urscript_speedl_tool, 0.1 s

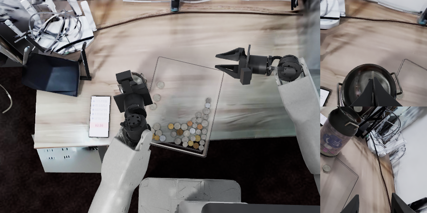R 181 1038 345, -96 22 16, -2 -66 75, 34. L -95 1042 280, -14 59 79, 96 -10 25, 1. Camera 1244, 0 98 19, 100 0 0

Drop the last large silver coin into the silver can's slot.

speedl(in_tool([-0.005, 0.001, 0.000, 0.00, 0.00, 0.00]), a=5) # right
rq_move(159) # right
speedl(in_tool([-0.004, -0.016, 0.012, 0.07, -0.01, 0.01]), a=5) # left
rq_move(255) # left
